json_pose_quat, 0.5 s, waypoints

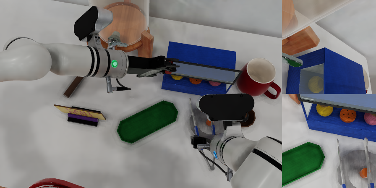R 303 -167 76, 35 6 -94, 18 -98 0, 45. L 433 -51 169, 33 -74 -58, -4 -63 78, 15. Camera 115 -27 754, 39 5 -92, 12 -99 0
{"right": {"position": [0.303, -0.167, 0.076], "rotation": [0.014, -0.980, -0.087, -0.179], "gripper": 0.045}, "left": {"position": [0.433, -0.051, 0.169], "rotation": [0.429, 0.888, 0.054, 0.158], "gripper": 0.015}}

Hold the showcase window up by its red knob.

{"right": {"position": [0.330, -0.164, 0.076], "rotation": [0.013, -0.981, -0.090, -0.170], "gripper": 0.043}, "left": {"gripper": 0.007}}
